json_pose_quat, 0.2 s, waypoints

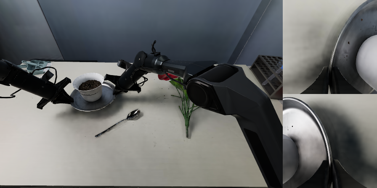R 438 104 45, 15 56 -81, 12 -83 -55, 5. L 380 290 47, 25 -49 -84, 36 -75 55, 5. Camera -12 -2 487, 70 -1 -71, 0 -100 2
{"right": {"position": [0.438, 0.104, 0.045], "rotation": [0.291, -0.952, -0.037, -0.089], "gripper": 0.005}, "left": {"position": [0.380, 0.290, 0.047], "rotation": [0.278, 0.934, 0.214, 0.068], "gripper": 0.005}}

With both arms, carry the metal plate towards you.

{"right": {"position": [0.397, 0.142, 0.067], "rotation": [0.308, -0.943, -0.087, -0.092], "gripper": 0.000}, "left": {"position": [0.322, 0.321, 0.064], "rotation": [0.277, 0.922, 0.246, 0.109], "gripper": 0.000}}
